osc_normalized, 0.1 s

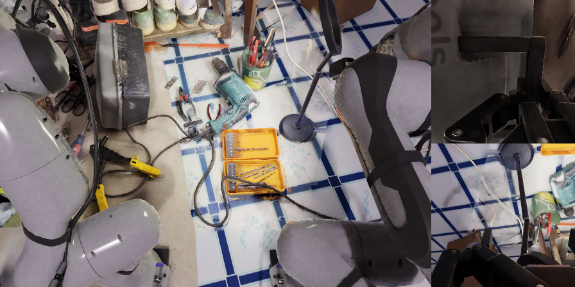R 352 -291 416, 51 0 -86, -1 100 0, 89. L 602 475 113, 10 -49 -86, -19 84 -50, 18. Camera -99 2 919, 49 1 -87, 1 -100 -1

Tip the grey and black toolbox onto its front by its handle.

[0.000, 0.000, 0.000, 0.000, 0.000, 0.000, -1.00, -0.008, 0.027, -0.017, 0.000, 0.000, 0.000, 1.00]
